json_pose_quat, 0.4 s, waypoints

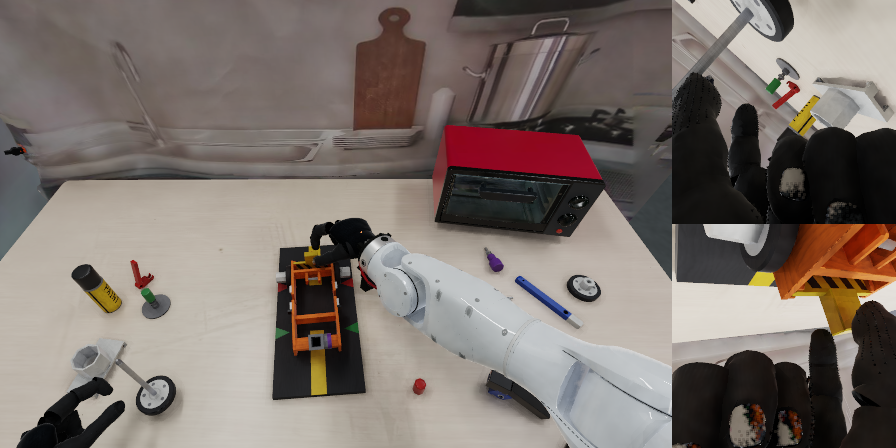R 567 40 104, -9 85 -52, -99 -10 0, 20, tips -3 -139 191, 4 -170 186, -4 -127 90, 6 -125 86, 10 -127 69. L 280 348 107, 73 -63 -27, 63 77 -10, 19, tips -20 145 188, -18 166 179, -11 134 94, -1 132 79, 10 126 67. Camera 93 -15 699, 68 1 -73, 0 -100 -2
{"right": {"position": [0.567, 0.040, 0.104], "rotation": [0.328, -0.647, 0.583, 0.365], "gripper": 0.020, "thumb": [-0.003, -0.139, 0.191], "index": [0.004, -0.170, 0.186], "middle": [-0.004, -0.127, 0.090], "ring": [0.006, -0.125, 0.086], "little": [0.010, -0.127, 0.069]}, "left": {"position": [0.280, 0.348, 0.107], "rotation": [0.553, 0.240, 0.761, -0.241], "gripper": 0.019, "thumb": [-0.020, 0.145, 0.188], "index": [-0.018, 0.166, 0.179], "middle": [-0.011, 0.134, 0.094], "ring": [-0.001, 0.132, 0.079], "little": [0.010, 0.126, 0.067]}}

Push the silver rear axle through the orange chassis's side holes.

{"right": {"rotation": [0.328, -0.647, 0.584, 0.365], "gripper": 0.023, "thumb": [-0.002, -0.140, 0.191], "index": [0.004, -0.169, 0.185]}, "left": {"position": [0.277, 0.342, 0.086], "rotation": [0.569, 0.235, 0.760, -0.207], "gripper": 0.020}}
